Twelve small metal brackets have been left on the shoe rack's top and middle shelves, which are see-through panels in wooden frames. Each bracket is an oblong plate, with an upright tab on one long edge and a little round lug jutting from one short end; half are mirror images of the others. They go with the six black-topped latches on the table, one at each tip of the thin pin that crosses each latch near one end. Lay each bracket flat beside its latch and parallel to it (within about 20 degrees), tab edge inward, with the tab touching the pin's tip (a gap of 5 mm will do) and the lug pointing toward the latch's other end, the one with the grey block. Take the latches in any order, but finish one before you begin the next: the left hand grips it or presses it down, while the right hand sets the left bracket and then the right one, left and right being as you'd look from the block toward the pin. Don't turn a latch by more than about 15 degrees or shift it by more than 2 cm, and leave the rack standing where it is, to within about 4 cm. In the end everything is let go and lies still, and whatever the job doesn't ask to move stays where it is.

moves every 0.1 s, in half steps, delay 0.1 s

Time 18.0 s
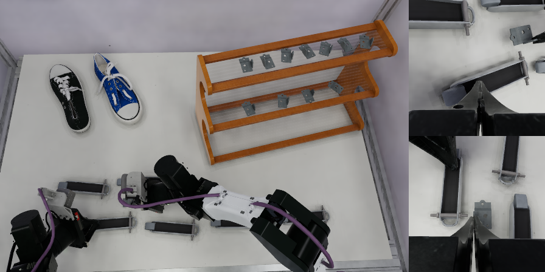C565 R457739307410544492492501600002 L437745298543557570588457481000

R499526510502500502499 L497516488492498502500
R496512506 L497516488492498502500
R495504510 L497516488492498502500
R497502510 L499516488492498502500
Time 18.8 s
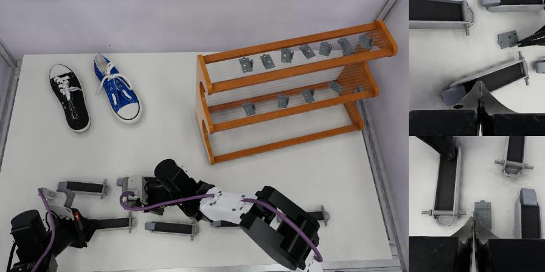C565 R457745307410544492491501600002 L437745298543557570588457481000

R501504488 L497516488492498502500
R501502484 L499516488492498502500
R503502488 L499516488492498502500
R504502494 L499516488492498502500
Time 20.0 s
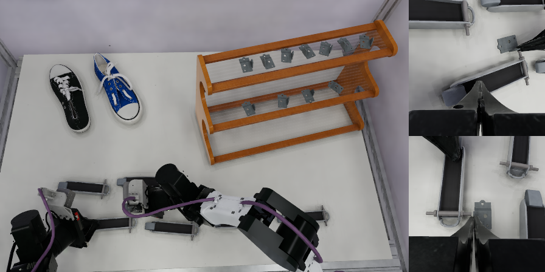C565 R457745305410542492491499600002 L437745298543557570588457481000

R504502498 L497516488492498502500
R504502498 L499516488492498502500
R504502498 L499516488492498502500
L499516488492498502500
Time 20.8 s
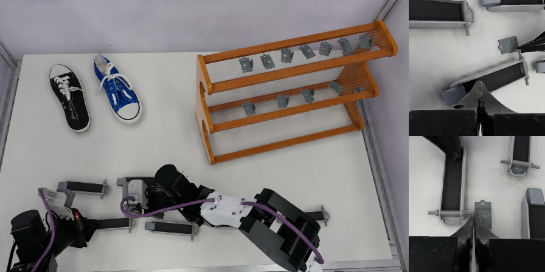C565 R458746304411544492492501600008 L437745298543557570588457481000

R494492506 L499516488492498502500
R494490506 L499516488492498502500
R494492506 L497516488492498502500
R503482510 L497516488492498502500
R513474515504500504500 L497516488492498502500
R521462513 L499516488492498502500
R525450511 L499516488492498502500
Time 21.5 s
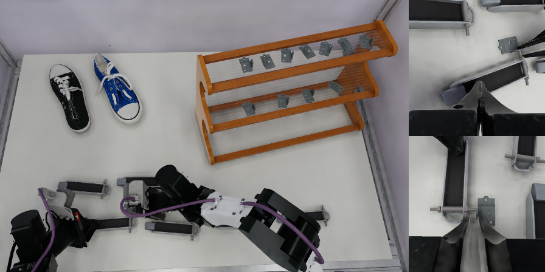C565 R459747304411545491492502600013 L437745298543557570588457481000

R533432518502506500504 L499516488492498502500
R539426524498510496500 L497516488492498502500
R556420543496524492500 L497516488492498502500
R569418562495534488500 L497516488492498502500
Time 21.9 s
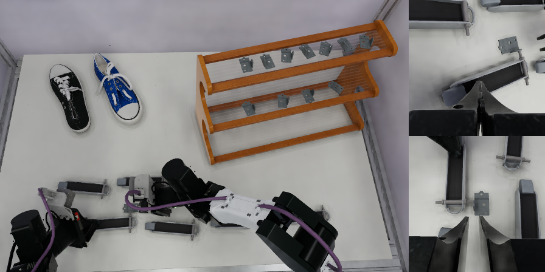C565 R463738306411546494495503600016 L437745298543557570588457481000

R578410580495546488500 L499516488492498502500
R583404589495552488500 L499516488492498502500
R583396593497554490500 L499516488492498502500
R585392593497556490500 L497516488492498502500
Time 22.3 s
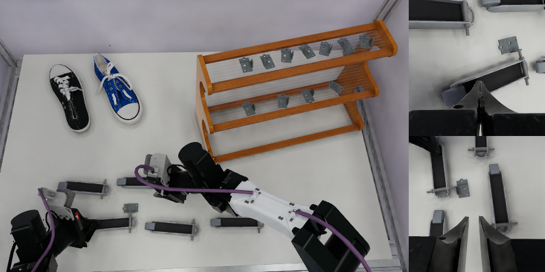C565 R475725315414550509513506599016 L437745298543557570588457481000

R587392589499556490500 L497516488492498502500
R589396587497556490500 L497516488492498502500
R592396583497558490500 L499516488492498502500
R594396583498558492500 L499516488492498502500
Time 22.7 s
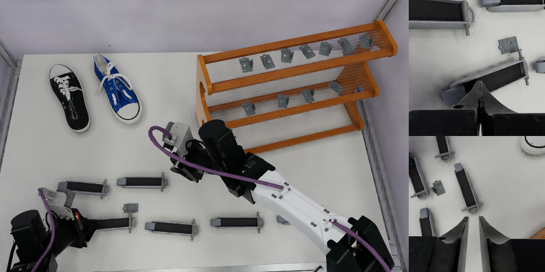C565 R487709328420553529537505593016 L437745298543557570588457481000

R598396581498558492500 L499516488492498502500
R600394578500558492500 L497516488492498502500
R604394578500560492500 L497516488492498502500
R608396574500560494500 L497516488492498502500
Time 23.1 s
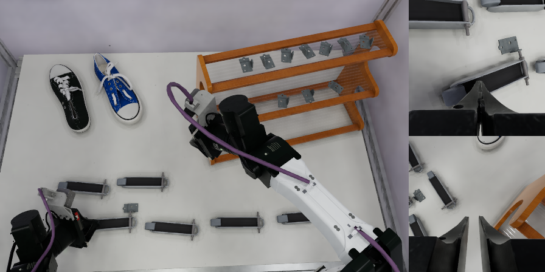C565 R499694340432556548560505580016 L437745298543557570588457481000

R610400574500562494500 L499516488492498502500
R612406578500562494500 L499516488492498502500
R605416588502562494500 L499516488492498502500
R599432598500560496500 L497516488492498502500
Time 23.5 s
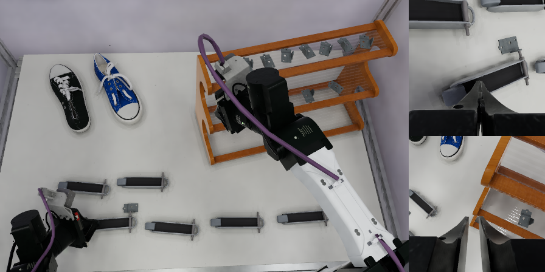C565 R514676351447554566579503562016 L437745298543557570588457481000

R587454595500554496500 L497516488492498502500
R575466588500548496500 L497516488492498502500
R562474573502540498500 L499516488492498502500
R547480555502532498500 L499516488492498502500
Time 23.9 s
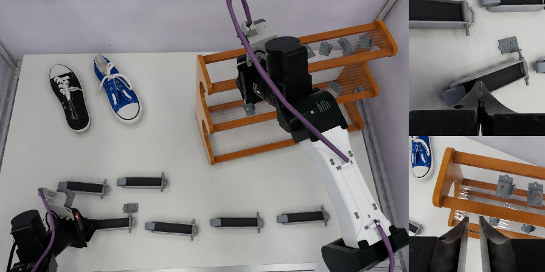C565 R525666364463553577591502542016 L437745298543557570588457481000

R541484550504528498500 L499516488492498502500
R535488548504524498500 L497516488492498502500
R535488550506524500500 L497516488492498502500
R533490548506522500500 L497516488492498502500
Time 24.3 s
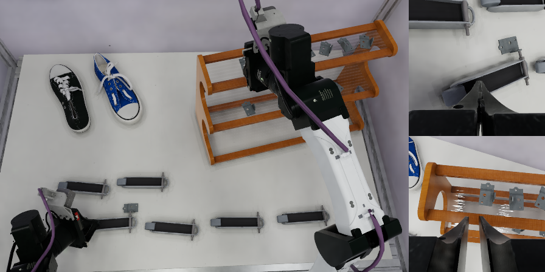C565 R529664369471553580594501534016 L437745298543557570588457481000

R530492542506520500500 L499516488492498502500
R524488535506516500500 L499516488492498502500
R520492533506514500500 L499516488492498502500
R520496533506514498500 L497516488492498502500
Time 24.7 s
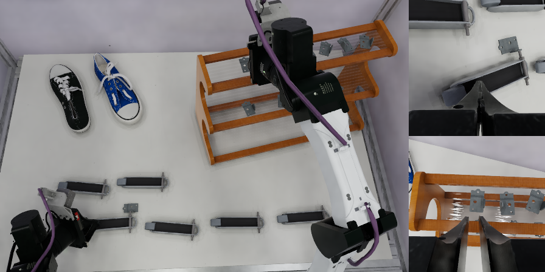C565 R531664373474552581596502529016 L437745298543557570588457481000

R518502535506514498500 L497516488492498502500
R518502537506514498500 L497516488492498502500
R518498535506514500500 L499516488492498502500
R516494533508512500500 L499516488492498502500
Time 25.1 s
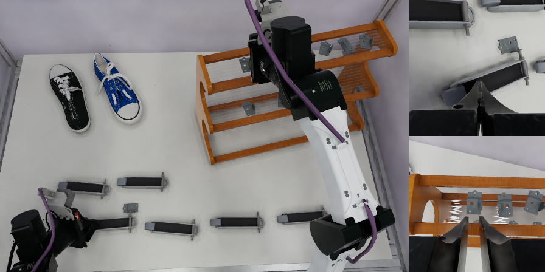C565 R532665374476553581596501527016 L437745298543557570588457481000

R514488529510510501500 L499516488492498502500
R513486525510510501500 L497516488492498502500
R513486525510510501500 L497516488492498502500
R513486525510510501500 L497516488492498502500
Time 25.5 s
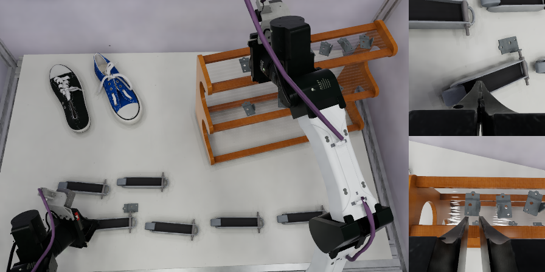C565 R533666375477553582597501526016 L437745298543557570588457481000

R511486523508508500500 L499516488492498502500
R507490518506506500500 L499516488492498502500
R503494512 L499516488492498502500
R500498504 L497516488492498502500
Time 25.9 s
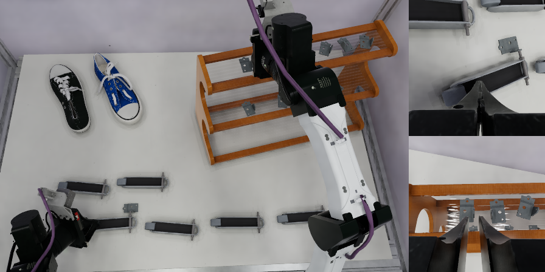C565 R534665378480551584597500523016 L437745298543557570588457481000

L497516488492498502500
L497516488492498502500
L499516488492498502500
L499516488492498502500
L499516488492498502500
L497516488492498502500
L497516488492498502500
L497516488492498502500
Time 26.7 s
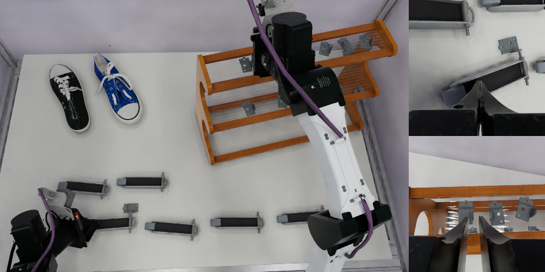C565 R534664379481550585598500522016 L437745298543557570588457481000

R494512506502502502500 L499516488492498502500
R487520513506502502500 L499516488492498502500
R487526515506504502500 L499516488492498502500
R494524508 L497516488492498502500
R496502498506502502500 L497516488492498502500
R496492492508500502500 L497516488492498502500
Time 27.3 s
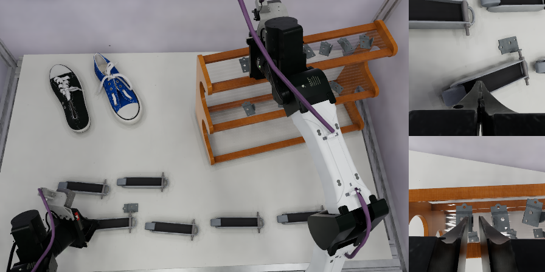C565 R534672382483551584598500520016 L437745298543557570588457481000

R497484486506500502500 L499516488492498502500
R499488484 L499516488492498502500
R499490484 L499516488492498502500
R499494484 L497516488492498502500
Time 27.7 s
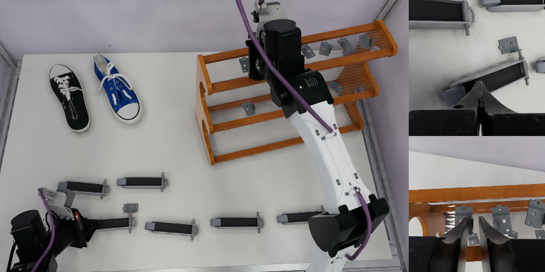C565 R534673382483551584598500520016 L437745298543557570588457481000

R499494484 L497516488492498502500
R499490484504500500500 L497516488492498502500
R499490484 L499516488492498502500
R499490484 L499516488492498502500
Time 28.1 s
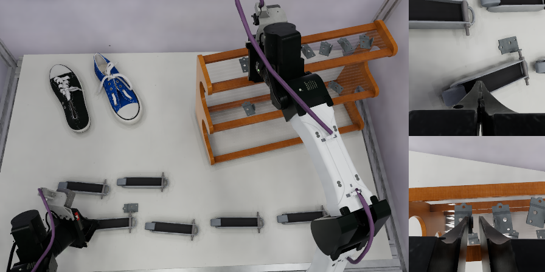C565 R534674382483550585598500520016 L437745298543557570588457481000

R497490484 L499516488492498502500
R497490484 L497516488492498502500
R497490484 L497516488492498502500
R497490486 L497516488492498502500
R497490490 L499516488492498502500
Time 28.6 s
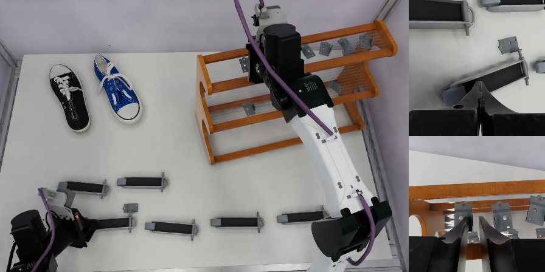C565 R534674381483550585598500520016 L437745298543557570588457481000

R498494496 L499516488492498502500
L499516488492498502500
R500506502 L497516488492498502500
R500506502 L497516488492498502500
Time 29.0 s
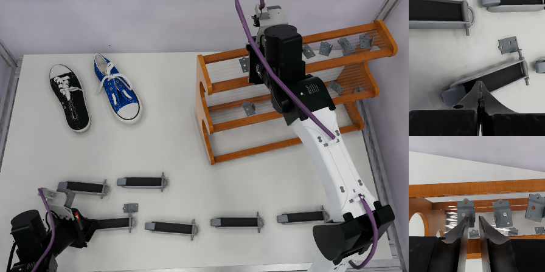C565 R533672380483549585598500520016 L437745298543557570588457481000

R500504502 L497516488492498502500
L499516488492498502500
L499516488492498502500
R500500502500500500484 L499516488492498502500
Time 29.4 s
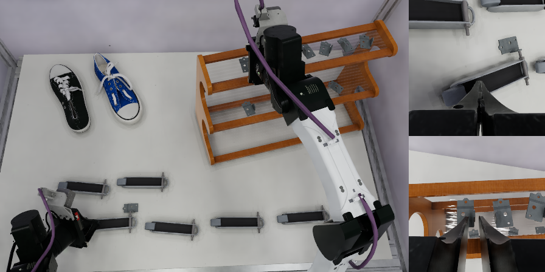C565 R533673380483550585598500520016 L437745298543557570588457481000

R500502502498500500484 L497516488492498502500
R500502502498500500490 L497516488492498502500
L497516488492498502500
L499516488492498502500
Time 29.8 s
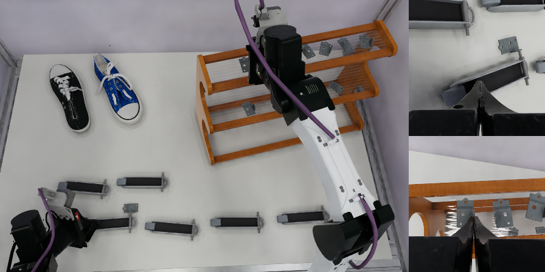C565 R533673380483550585598500520002 L437745298543557570588457481000

L499516488492498502500
R500492502 L499516488492498502500
R500484502 L497516488492498502500
R500474502 L497516488492498502500
R502470498 L497516488492498502500
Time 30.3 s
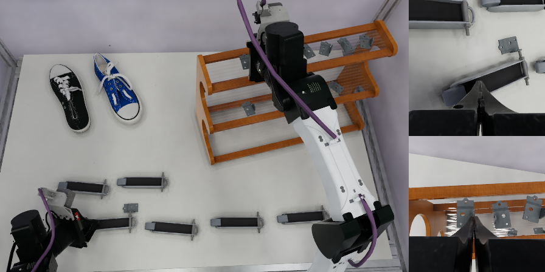C565 R533669380483548586598500520002 L437745298543557570588457481000

R502466494 L499516488492498502500
R503466490492500498499 L499516488492498502500
R505478488490500497499 L499516488492498502500
R505494486488500495499 L497516488492498502500
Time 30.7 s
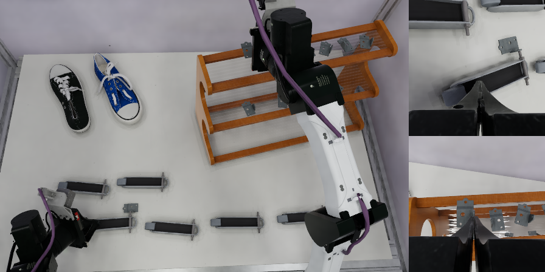C565 R533659380482545588598501520002 L437745298543557570588457481000

R505518486486500495499 L497516488492498502500
R503530490486498495499 L497516488492498502500
R502532492488500495499 L499516488492498502500
R500528498490500495499 L499516488492498502500
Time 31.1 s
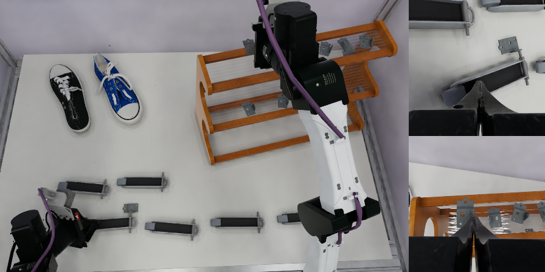C565 R534656379482546587598501520002 L437745298543557570588457481000

R498524498492498498499 L499516488492498502500
R500522500492498498499 L497516488492498502500
R498518502 L497516488492498502500
R498514502 L497516488492498502500
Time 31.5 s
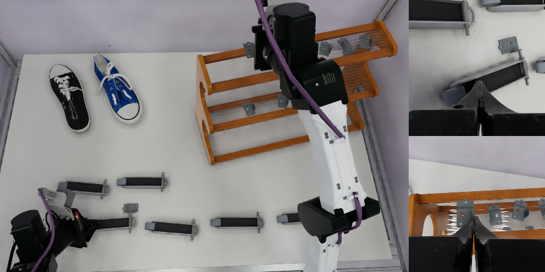C565 R534658378483549586598501520002 L437745298543557570588457481000

R498510502 L499516488492498502500
L499516488492498502500
R500494500 L499516488492498502500
R502492500 L497516488492498502500
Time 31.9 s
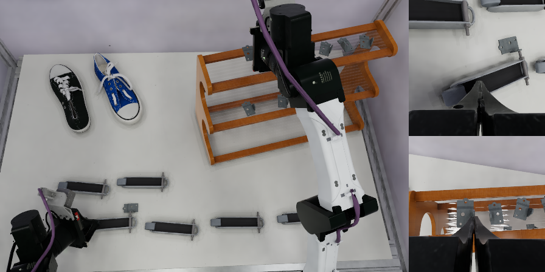C565 R534660379483551584598500520002 L437745298543557570588457481000

R502492500 L497516488492498502500
R500492500 L497516488492498502500
R500492500 L499516488492498502500
R500492500 L499516488492498502500
R500492500 L499516488492498502500
R502494500 L497516488492498502500
R502496500 L497516488492498502500
L497516488492498502500
L499516488492498502500
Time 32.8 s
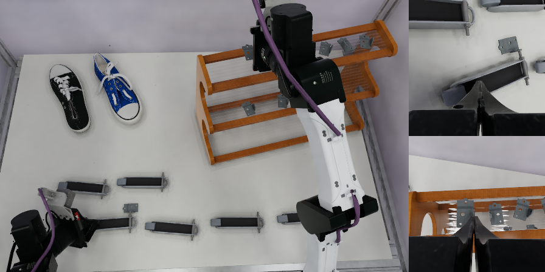C565 R534660379483550585598500520002 L437745298543557570588457481000

R484492491504494500499 L499516488492498502500
R469486480504488500499 L499516488492498502500
R448480463506480502499 L497516488492498502500
R429464444510472503499 L497516488492498502500
R433462444512472503499 L497516488492498502500
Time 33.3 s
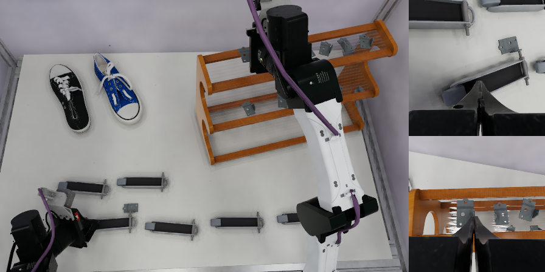C565 R530661377479552583597501524002 L437745298543557570588457481000

R431458440514470505499 L499516488492498502500
R433466440514470505499 L499516488492498502500
R427478436512468503499 L499516488492498502500
R441482451510474503499 L497516488492498502500
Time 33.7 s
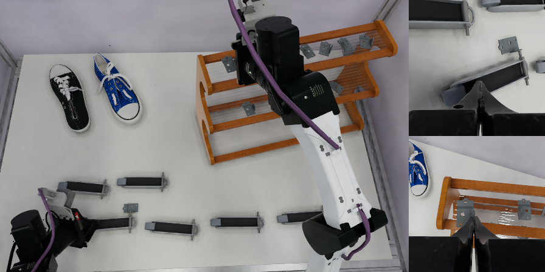C565 R521659368467549581593501537002 L437745298543557570588457481000

R439486451512474503499 L497516488492498502500
R441496449510474503499 L497516488492498502500
R433508436508468500499 L499516488492498502500
R443498449508474502499 L499516488492498502500
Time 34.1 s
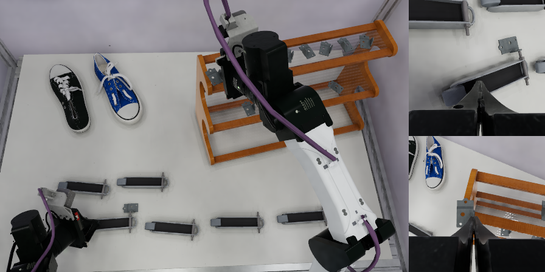C565 R512660361458548577588501548002 L437745298543557570588457481000

R445500449510472505499 L499516488492498502500
R447510451510472503499 L497516488492498502500
R439526439508468500499 L497516488492498502500
R447512449508474502499 L497516488492498502500
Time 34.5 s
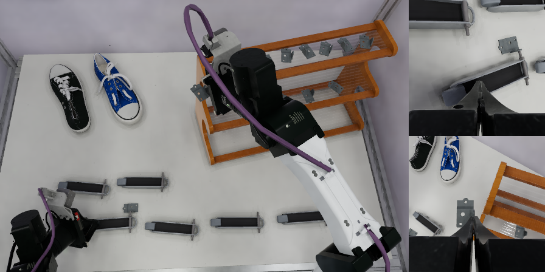C565 R505664353448548571581501558002 L437745298543557570588457481000

R447514451508472502499 L499516488492498502500
R448518453508472504499 L499516488492498502500
R445534443508470502499 L499516488492498502500
R453524451508474502499 L497516488492498502500
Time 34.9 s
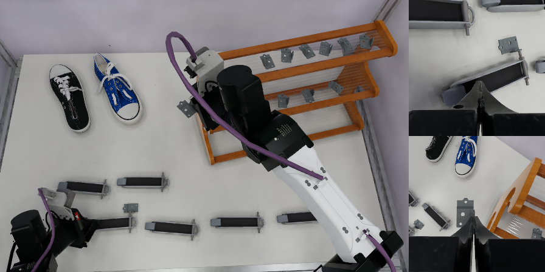C565 R497670346440548564574501568002 L437745298543557570588457481000

R453524449508474502499 L497516488492498502500
R455524451508474504499 L497516488492498502500
R451536443508470502499 L499516488492498502500
R459526452506474502499 L499516488492498502500
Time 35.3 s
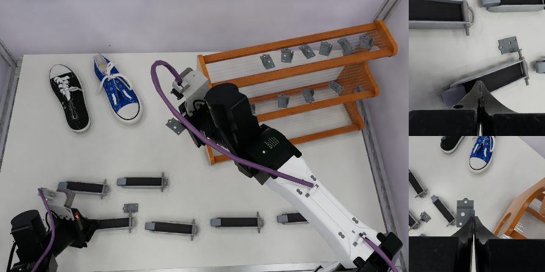C565 R491678339434549557565501576002 L437745298543557570588457481000

R457526452508474504499 L499516488492498502500
R457530450508474504499 L497516488492498502500
R451544437508470504499 L497516488492498502500
R459530448506474504499 L497516488492498502500
